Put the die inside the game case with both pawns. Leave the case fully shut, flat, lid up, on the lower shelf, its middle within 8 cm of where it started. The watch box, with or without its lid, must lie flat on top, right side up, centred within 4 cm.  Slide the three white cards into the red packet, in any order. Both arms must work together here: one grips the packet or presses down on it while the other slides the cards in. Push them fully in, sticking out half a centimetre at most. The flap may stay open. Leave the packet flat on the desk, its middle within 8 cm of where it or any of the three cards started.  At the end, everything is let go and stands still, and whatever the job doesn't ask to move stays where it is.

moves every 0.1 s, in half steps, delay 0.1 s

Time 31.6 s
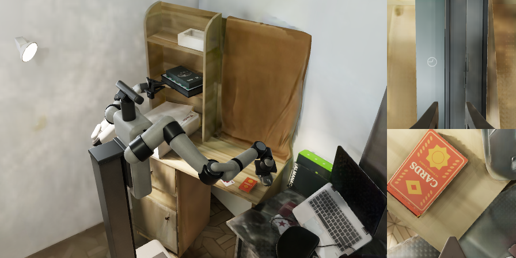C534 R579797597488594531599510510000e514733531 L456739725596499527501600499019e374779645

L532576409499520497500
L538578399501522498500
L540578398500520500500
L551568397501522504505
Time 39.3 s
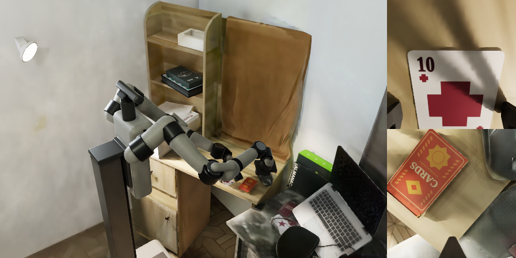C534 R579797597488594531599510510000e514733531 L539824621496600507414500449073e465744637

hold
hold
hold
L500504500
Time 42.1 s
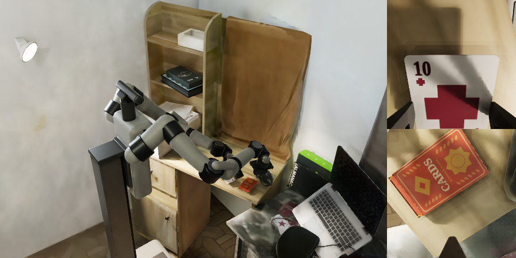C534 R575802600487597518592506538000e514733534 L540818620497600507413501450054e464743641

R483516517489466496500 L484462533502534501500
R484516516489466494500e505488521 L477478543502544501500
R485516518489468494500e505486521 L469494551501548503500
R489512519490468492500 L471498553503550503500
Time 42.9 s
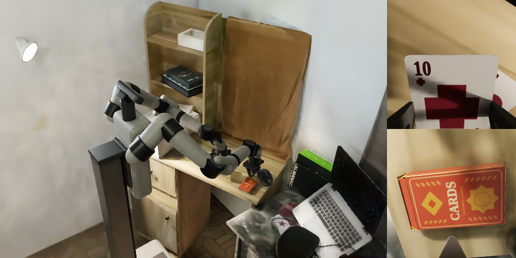C534 R569809607492600497565507576000e515732540 L532811632501600507401500515054e452733664

R493528508496486499500e502498518 L473496546502552501500
R497532503498494499500e502498518 L476494545502550501500
R501524503 L482494540502542501500
R502514507 L487494538503536499500
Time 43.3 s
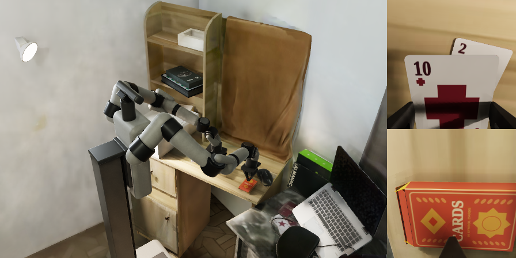C534 R567814607493600493558510581000e516733543 L526811639503600505413500550054e446728671

R502510505 L491504531503528499500
R501506503 L495510528503520499500
R500504500 L498512516502510501500e495512502
R500504500 L501512509e497516501
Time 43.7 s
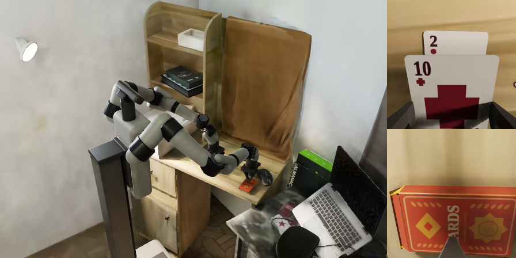C534 R567815608493600493558509581000e516733544 L524812644505600505425500566054e445727672

L499512504
L497508503
L499502504
L499502504
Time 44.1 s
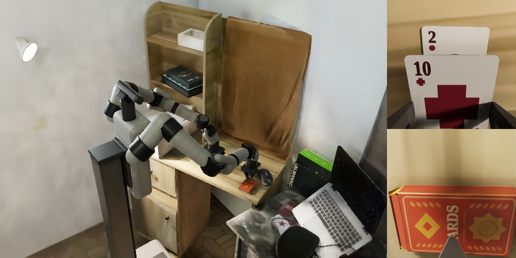C534 R567815608494600494558509581000e516733544 L525813644505600505424501566054e444729672

L499502504
L499500504
L498500506
L499502504
hold
L497506501
L495512502
L492518499500502500500
L492522499
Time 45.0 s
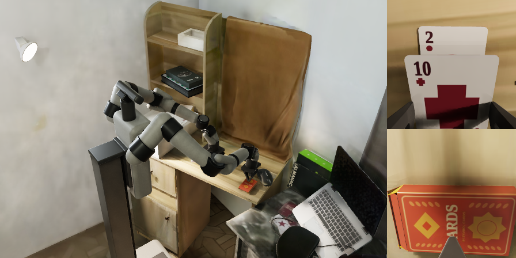C534 R567815608494600494558509581000e516733544 L524814645505600505425500566054e444729672

L494522498
L496522499
L498522499
L499524496
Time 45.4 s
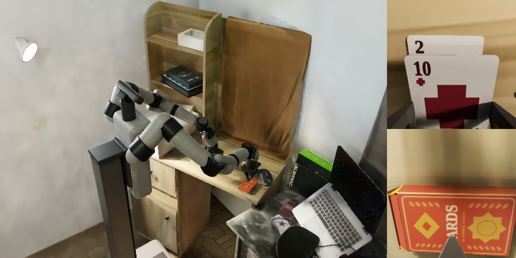C534 R567815608494600494558509581000e516733544 L523818645505600506425500566054e444731672

L500522494
L500520494
L499516496
L501512496
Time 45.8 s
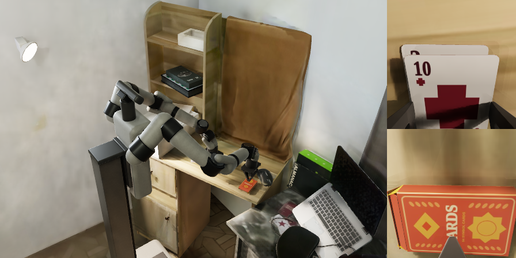C534 R567815608494600494558509581000e516733544 L523822645505600506425500566054e444733671

L499508497500502500520
L501504496500502500520
L501502496500502500513
hold
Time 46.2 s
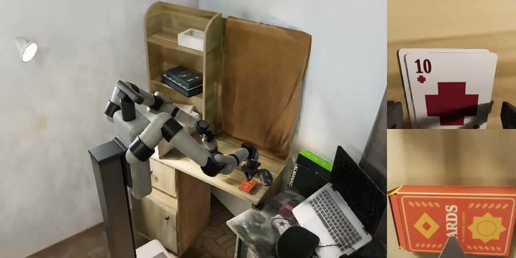C534 R567815608494600494558509581000e516733544 L523823645505600506425500566072e445733671

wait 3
L501500498504502495500
L499498497507502492500
L499494497513500488500
L502490507519498483500
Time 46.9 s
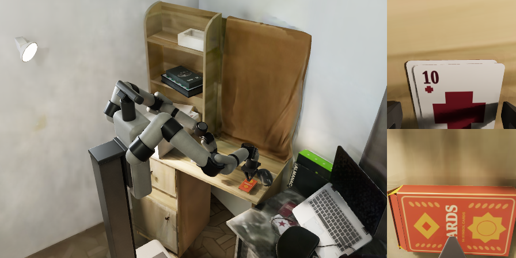C534 R567815608494600494558509581000e516733544 L523823643508599509426500568073e444734671

L501490509519500483500
L504488506516500484500e485504507
L504490506513498488500e487506506
L496496505508498494500
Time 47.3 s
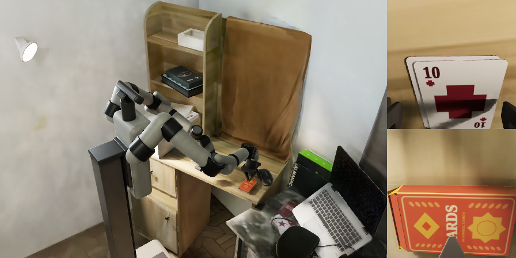C534 R567815608494600494558509581000e516733544 L524821644520596520427501568073e442733672

L494500506
L496500505
L498498506
L498498506
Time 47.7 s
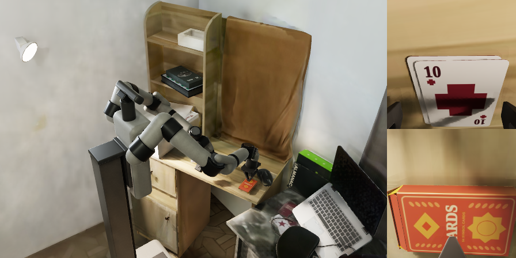C534 R567815608494600494558509581000e516733544 L524821644522595522426501568073e441734673

L498498506
L498498506
L498498506
L498498506
L499498504
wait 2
L500502500
L500506500
L500508500
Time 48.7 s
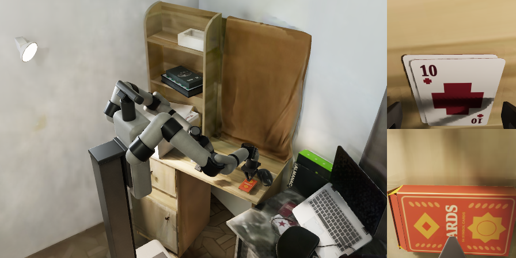C534 R567815608494600494558509581000e516733544 L524821644521595523426500567073e441734673

L501512498
L498514499
L498514499
L501512496
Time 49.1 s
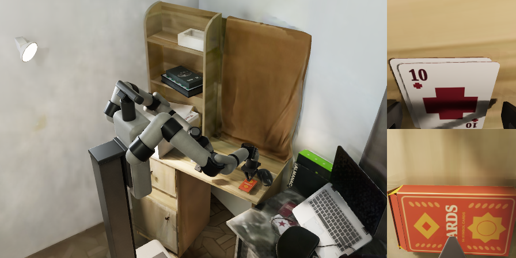C534 R567815608494600494558509581000e516733544 L523823645521595524426499567073e441734673

L503512497
L500500500500500500500
hold
L503504499
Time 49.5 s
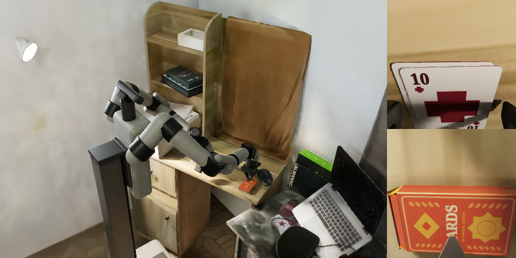C534 R567815608494600494558509581000e516733544 L523823645521595524426500567073e441735672

L502504501
L500506500
L500506500
L500504500500500500495
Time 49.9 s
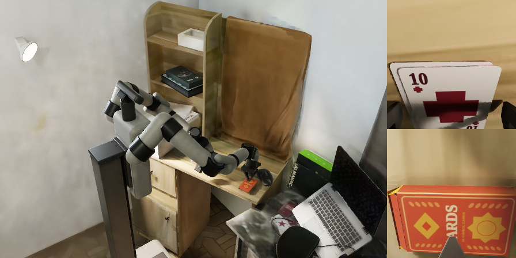C534 R567815608494600494558509581000e516733544 L523823645521595524426499567073e441735672

L500504500500500500495
L501504498500500500490
L501504498500500500490
L501504498498500499490
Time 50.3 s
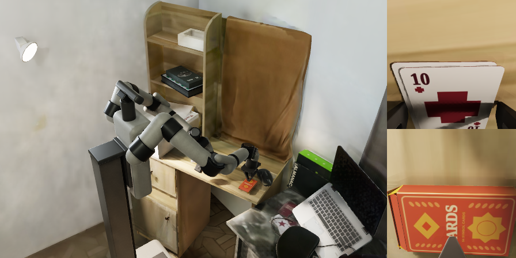C534 R567815608494600494558509581000e516733544 L523824646521595524426499567061e441735672

L501502498498500499490
L500502500500500500490
L501504498500500500490
L501502496498500499495
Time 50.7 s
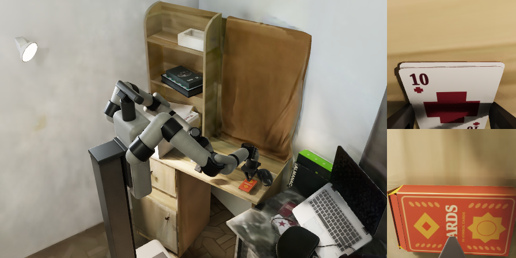C534 R567815608494600494558509581000e516733544 L523824646521595524426499567054e441735672

L501504498498500499495
L499504497499500502495
L499502497499500502505
L501504498
hold
R500506500 L501500498
R501512498 L500496500
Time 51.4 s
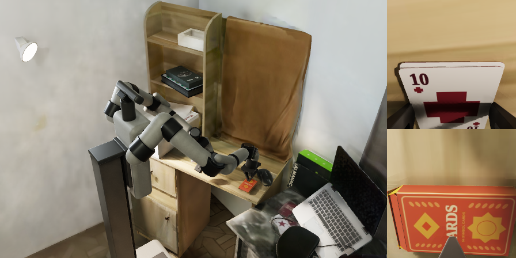C534 R568815608494600494558509581000e516733544 L523824646521595525426499567054e441735672

R501518498 L500494500
R496524499 L501492498
R496520499 L502472494
R497514501 L501456498
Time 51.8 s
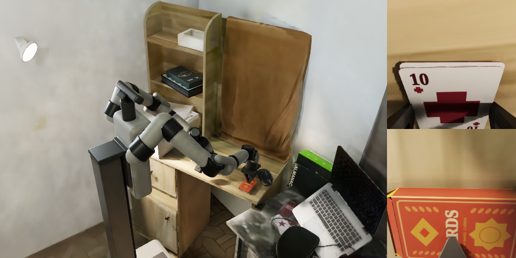C534 R568819607494600493558509581000e516735545 L523823645520595524426499567054e441734673

R501510503 L497446509499510497500
R501510503 L491442520499518497500
R499512502 L477458534498532499500
R498512499 L472472539498544499500
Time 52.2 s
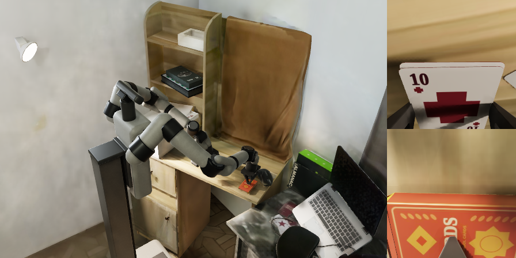C534 R568820607494600493558509581000e516736546 L520814646523595522433499574054e437727676

R498510499 L462486548498550499500e455466526
R496510499 L459490549500552500500e456472523
R496510499 L458494547498550499500
R496510499 L459492543498552499500
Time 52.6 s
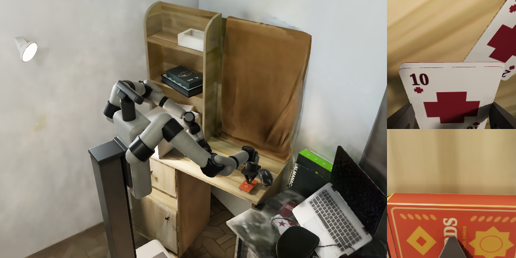C534 R568820608494600494558508581000e516736546 L513811655529595511464500593054e430720681

R494510498 L467490539498546499500
R494510498e501494503 L467496533499538502500
R494510498e501494503 L474504525499528502500
R497508497 L479512522499522502500
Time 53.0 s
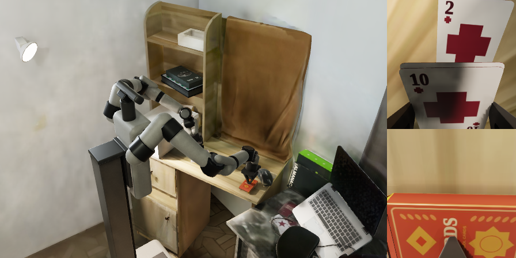C534 R568820608495600494558508581000e516735546 L507810661532595501495501600054e425716683

R497508497 L489516513497512501500e492516504
R497508497 L494518506e495520502
R495508496 L495514496
R495508496 L498506493
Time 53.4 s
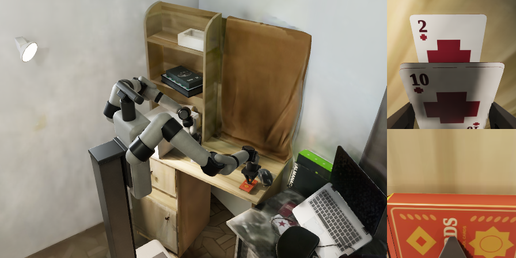C534 R569820608495600494558508581000e516735546 L505813664532595499503500600054e423717683

R495508496
R495508496
R495508496
R495508496
R495508496
R495508496
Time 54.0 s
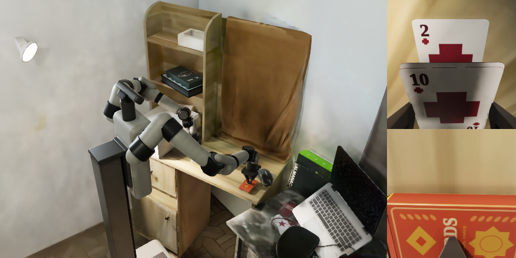C534 R569820608495600494558508581000e516735546 L504813664531595498503501600054e423717683

R495508496
R495508496
R495508496
R495508496 L498504499
R495508496 L498510499
R495508496 L498514499
R495508496 L498514499502502501500
R495508496 L501512496
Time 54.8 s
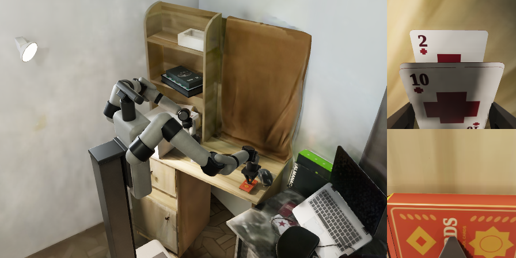C534 R569820608495600494558508581000e516735546 L503815664530595498502501600054e423718683

R495508496 L502512494
R495508496 L501516496
R495508496 L501516498
R495508496 L501514496
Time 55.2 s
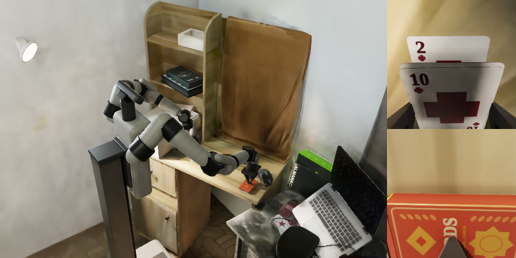C534 R569820608495600494558508581000e516735546 L504817664530595499503501600054e424720683

R495508496 L501514496
R495508496 L501514496
R495508496 L501514498
R495508496 L501514498
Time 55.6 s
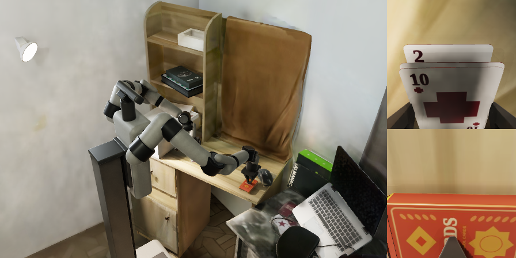C534 R569820608495600494558508581000e516735546 L504820664530595499503501600054e425721683

R495508496 L501512496
R495508496 L500510494
R495508496 L501510496
R495508496 L501508498501500498519
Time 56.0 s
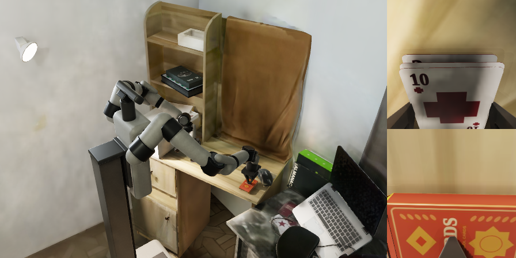C534 R569820608495600494558508581000e516735546 L504822664530595498503501600054e425723683

R495508496 L501504498501500498519
R495508496 L501500498500502500513
R495508496
R495508496
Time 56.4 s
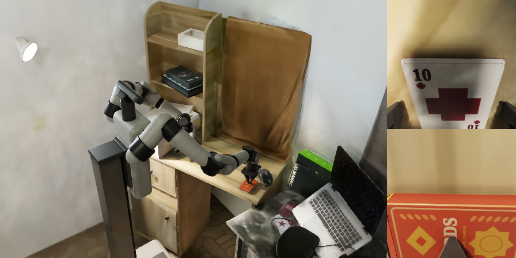C534 R569820608495600494558508581000e516735546 L504822664531595498503501600072e425723682

R495508496
R495508496
R495508496 L496500501
R495508496 L489500500
R495508496 L485498501
R495508496 L487496502
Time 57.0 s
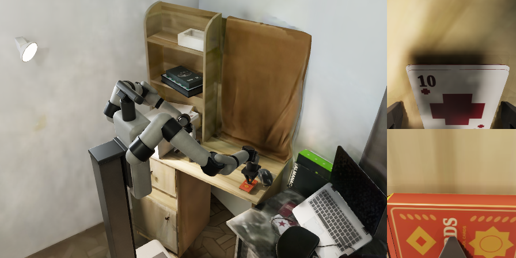C534 R569820608495600494558508581000e516735546 L503823663530595497504501600072e425723682

R495508496 L488496504
R495508496 L492496504
R495508496 L495498502
R495508496 L499502504
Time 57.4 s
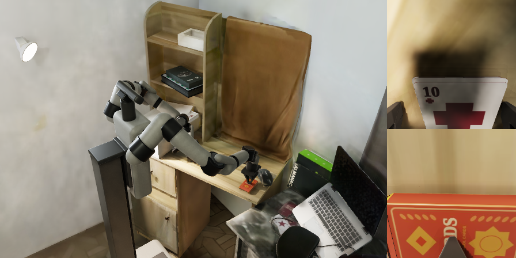C534 R569820608495600494558508581000e516735546 L500823663530595497504502600072e423723683

R495508496 L499506502
R495508496 L499508502
R495508496 L499510502
R495508496 L497512501
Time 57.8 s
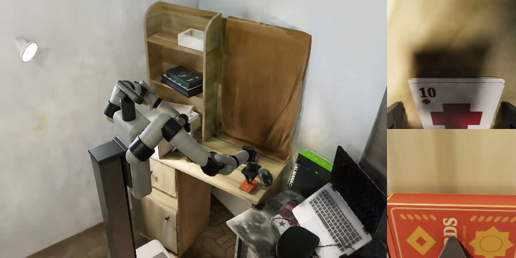C534 R569820608495600494558508581000e516735546 L500823664531595498504501600072e423723683

R495508496 L497510501e493514502
R495508496 L500500500
R495508496 L500500500
R495508496
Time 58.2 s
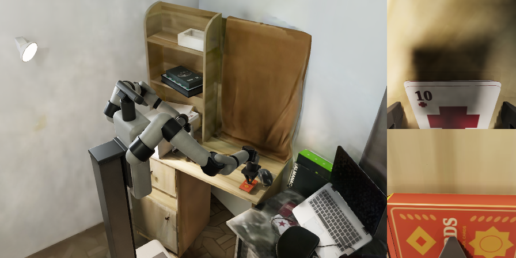C534 R569820608495600494558508581000e516735546 L500824664530595498504501600072e423724683

R495508496
R495508496 L500502500
R495508496 L501504498
R495508496 L500504500500500500495
R495508496 L498504499500500500495
R495508496 L498504499500500500490
R495508496 L499504497500500500490
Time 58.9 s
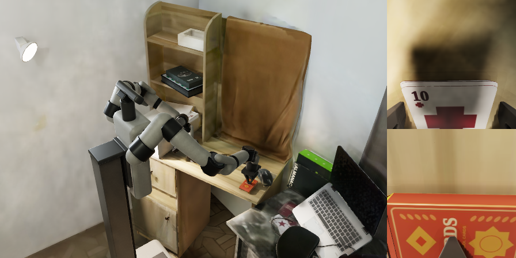C534 R569820608495600494558508581000e516735546 L500824664530595498504501600066e422724683

R495508496 L499504497500500500490
R495508496 L499502497500500500490
R495508496 L499502497500500500490
R495508496 L500500500500500500490
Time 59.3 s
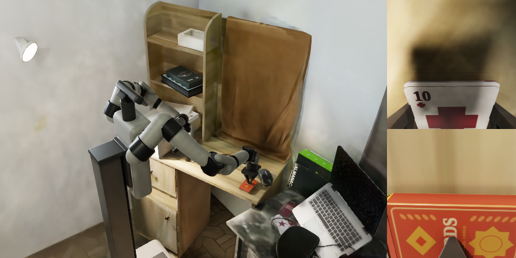C534 R569820608495600494558508581000e516735546 L500824664531595498504501600055e422724683

R495508496 L501500498500500500495
R495508496 L499500497500500500495
R495508496 L501500498500500500495
R495508496 L500500500500500500505
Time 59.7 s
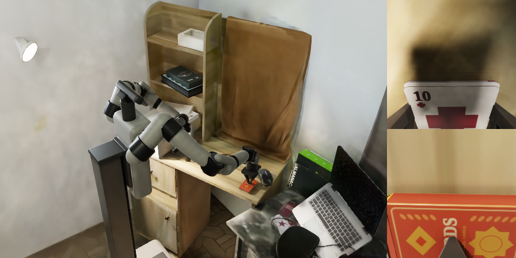C534 R569820608495600494558508581000e516735547 L501824664531595498504501600054e422724683

R495508496
R495508496
R495508496
R495508496
R495508496
R495508496
R489508502497506503500 L500498500
R484508509496510505500 L500494500
R471508522495516507500 L501490498
R456508533494522511500 L501488498
R446508545495522515500 L500476500
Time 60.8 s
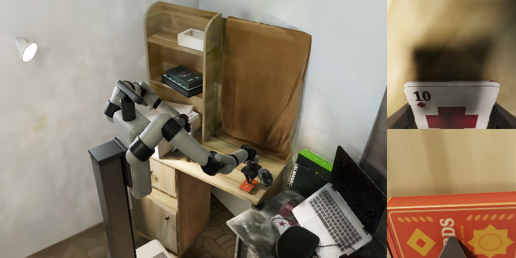C534 R568820609493599492567511574000e516735548 L501823663531595497505501600054e422724683

R442508550495520515500 L501460504
R444508544495522515500 L506444494503492499500
R447508543493524514500 L509436480503486499500
R447508541493524514500e499494546 L523454440501470498500
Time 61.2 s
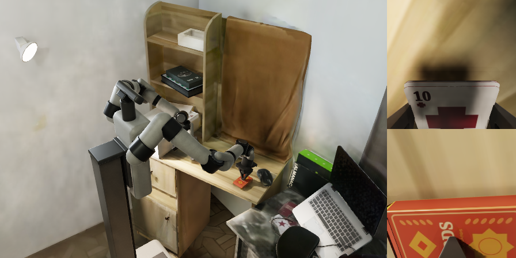C534 R560820616484598490578519560000e516737554 L501816661530595498501501600054e422721684

R447508541493522514500e500490549 L532478416503456499500
R449506543495522513500 L532498390500450500500e527562490
R448506545495522513500 L532504371496452501500e536582481
R448506539493522514500 L531508371496450501500
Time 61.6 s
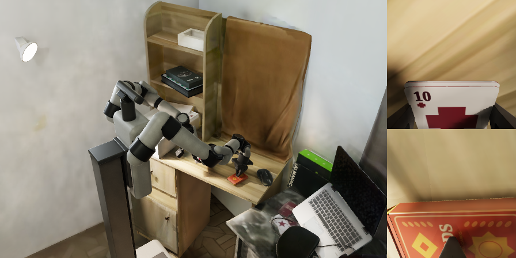C534 R554820623476596489586526544000e515736563 L507812646530595511470499595054e425725682

R451506536493520513500 L529506375498450499500
R464506525497504509500e496488535 L527502380496456501500
R474506514499488508500e498480525 L526504390496462501500
R485506505501480504500 L542504422498470499500
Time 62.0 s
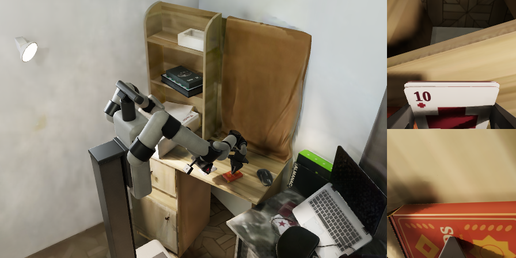C534 R548820628470595488588533536000e514736569 L513812623525595519438500579054e435741674

R488506504501478504500 L551506444500480500500
R489506502499482504500 L552504465500486500500
R489506500499488502500 L552500474498488499500
R489506500499494502500e499486510 L535508485500492500500e533492473
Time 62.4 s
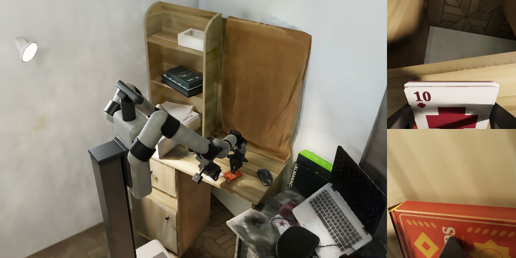C534 R548820629470594485582533546000e515734571 L522814613522595522428500570054e445748664

R489506500e498484512 L518516491e525486483
R489506500 L506516496
R489506500 L504512499
R490506499 L503508499
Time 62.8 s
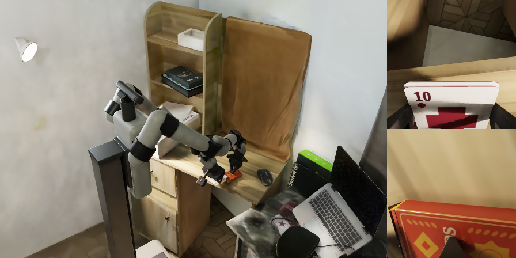C534 R547820629471594484582533547000e514731572 L526817612521595523426500567054e449747660

R489506500 L501504498
R489506500
R490506499
R489506500
R489506500
R490506499
R489506500
R489506500
R489506500
R489506500 L503502503
R489506500 L505504504500498500500
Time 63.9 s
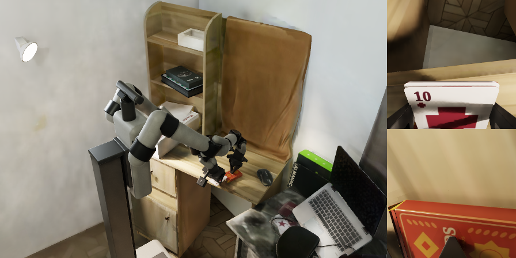C534 R547820629471594484582533547000e514731572 L526817612521595523426500567054e449747660

R489506500 L505506504
R489506500 L504506501
R490506499 L501506498e509486499
R490506499 L499508497e509484499
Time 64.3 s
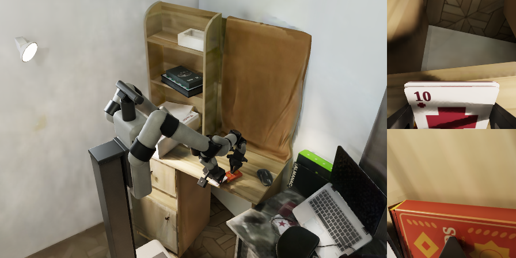C534 R547820629471594484582533547000e514731572 L526819612521595523425500567054e449747659

R489506500 L498506499
R489506500 L500504500
R489506500 L497506501
R489506500 L500508500
